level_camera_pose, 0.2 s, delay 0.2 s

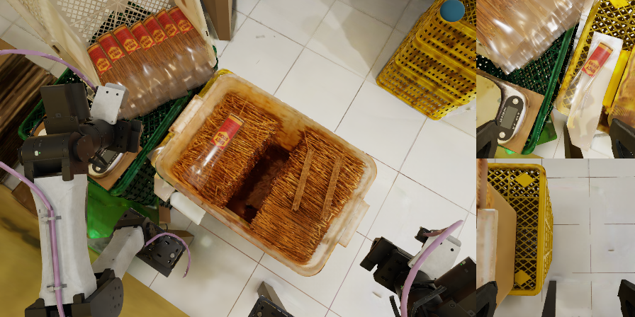R 308 620 -44, 25 87 42, 85 1 -53, 90. L -267 651 237, 7 86 50, 98 4 -22, 80. Camera 925, -1 97 24, 100 1 0
R577655239525587542585501447090 L433663309507586550598504478080

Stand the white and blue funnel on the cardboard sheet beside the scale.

L417667309497580560600506497068
